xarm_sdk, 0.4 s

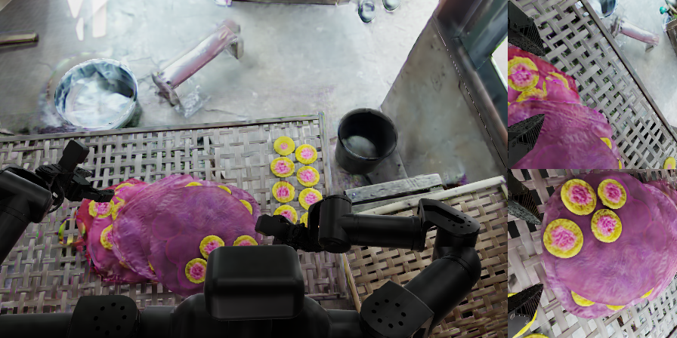R 261 -19 63, 14 50 -85, 96 -29 -1, 88. L 410 461 160, 34 -24 -91, -57 -82 0, 87. Camera 31 -18 1283, 36 2 -93, 1 -100 -2
right.set_servo_cartesian([260.6, -18.8, 62.9, -179.1, -31.3, 72.9])
right.set_gripper_position(791)
left.set_servo_cartesian([409.6, 461.1, 160.2, 179.8, -24.9, -34.8])
left.set_gripper_position(785)

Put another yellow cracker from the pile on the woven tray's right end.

right.set_servo_cartesian([242.3, 34.4, 51.8, -180.7, -31.8, 80.7])
left.set_servo_cartesian([409.6, 461.1, 160.3, 179.8, -24.9, -34.8])
left.set_gripper_position(787)
